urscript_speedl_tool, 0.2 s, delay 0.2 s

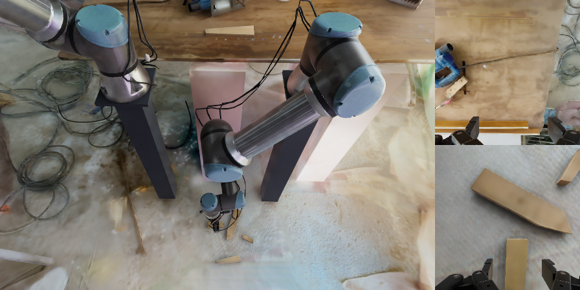R -10 1407 435, 10 100 1, 15 -1 -99, 65. L -339 201 1000, 1 89 45, -100 0 3, 88. Camera 607, 0 84 55, 100 0 0

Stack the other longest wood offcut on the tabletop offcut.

speedl(in_tool([0.036, 0.030, -0.014, 0.02, -0.04, -0.51]), a=5) # right
rq_move(66) # right
speedl(in_tool([0.000, 0.000, 0.000, 0.00, 0.00, 0.00]), a=5) # left
rq_move(0) # left
